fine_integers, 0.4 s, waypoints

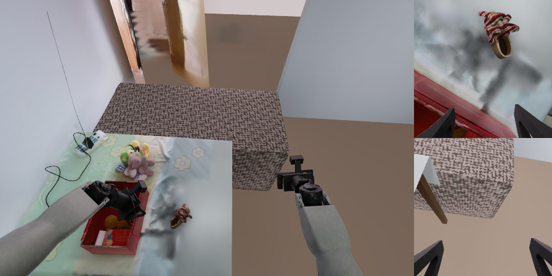R 584 -286 234, 76 -7 -65, 2 -99 14, 89. L 457 331 176, 10 -44 -89, -82 -54 18, 59. Base. Camera 159 62 995, 63 0 -78, 1 -100 0
58384,-28617,23379,27445,1204,12611,8930,45658,33137,17603,24429,-12612,4177,5941,0,0,0

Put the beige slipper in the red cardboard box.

58384,-28614,23373,27446,1207,12612,8930,45454,28620,16542,25373,-11956,4275,6004,-4,-1,-2
